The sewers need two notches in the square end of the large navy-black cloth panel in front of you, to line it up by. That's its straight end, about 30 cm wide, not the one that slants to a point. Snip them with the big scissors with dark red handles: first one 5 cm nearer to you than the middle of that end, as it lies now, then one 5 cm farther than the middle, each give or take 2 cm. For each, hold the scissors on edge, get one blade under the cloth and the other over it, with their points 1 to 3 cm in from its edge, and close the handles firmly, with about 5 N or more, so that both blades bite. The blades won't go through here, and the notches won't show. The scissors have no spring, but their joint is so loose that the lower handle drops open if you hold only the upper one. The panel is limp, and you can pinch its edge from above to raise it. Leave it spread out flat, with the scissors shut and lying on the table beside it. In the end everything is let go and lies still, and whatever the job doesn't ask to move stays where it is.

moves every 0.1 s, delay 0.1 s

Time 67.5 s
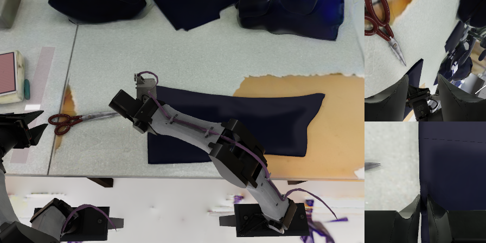C569 R478711332496584555600502506009 L405677320511559580497420560040

R491486508497500499492
R484488513498501501492
R479491518500502504492
R480494517502502506492
R484497514502501506492
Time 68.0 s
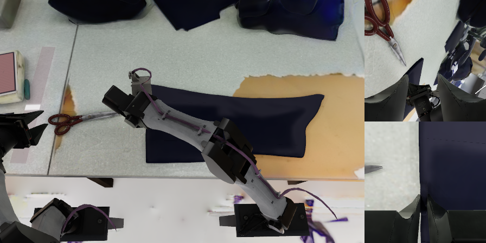C569 R476711334501586551600496505009 L405677320511559580497420560040

R489497509501501505492
R491496508501501504492
R492496507501500504492
R493496507500500504492
R494496507500500504492
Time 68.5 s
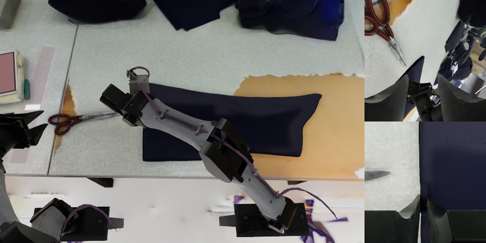C569 R475711334500586552600497505009 L405677320511559580497420560040

R493496507500500504492
R493496506500500504492
R493496506500500504492
R493494506500500504492
R493491506500500504492
R493491506500500504492
R493492506500500504492
R493491506501500504492
R493492506501500504492
R493492506501500504492
R493492506501500504492
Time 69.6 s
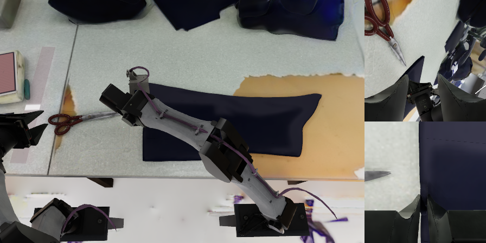C569 R474711335500586552600497505009 L405677320511559580497420560040

R493492505500500504492
R495492504500500504492
R497493503
R498493502
R498493502
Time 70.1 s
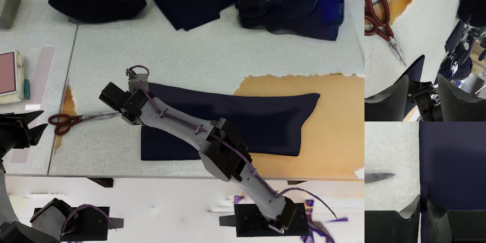C569 R473711335498586551600499505009 L405677320511559580497420560040

R498493502
R498493502
R499493502
R499493502
R499493502
R499494502
R499494502
R499494502
R499494501
R499494501
R499494501
R500495501
R500495501
R500495501
R500496501
R500496501501500500528
R500496501501500500528
R501497500501500500521
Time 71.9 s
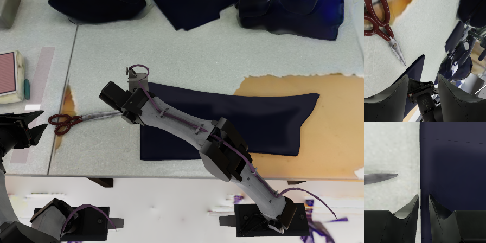C569 R472709336496586551600501505035 L405677320511559580497420560040

R502501500
R503503499
R503505499
R503505499
R503504499
R503504499
R503504499
R503504499
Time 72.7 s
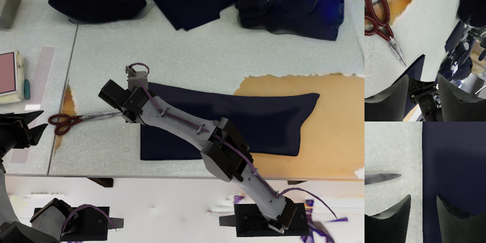C569 R472708336496585552600502505036 L405677320511559580497420560040

R503504499
R502505498
R502504498
R501503499
R501502499
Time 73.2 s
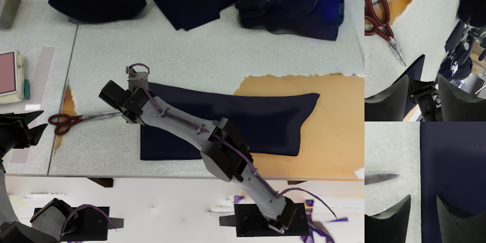C569 R473709336497585552600501504036 L405677320511559580497420560040

hold
hold
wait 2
R499494501
R499488500
R499472495
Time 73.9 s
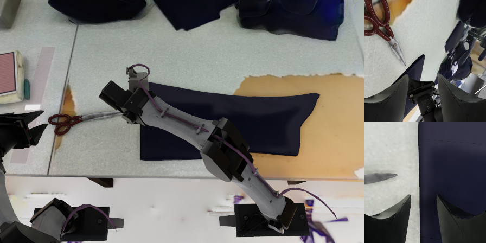C569 R474710335499586551600499504036 L405677320511559580497420560040

R496454492
R493438486503501504500
R489426478504501506500
R486432478505500507500
R485444482505501508500
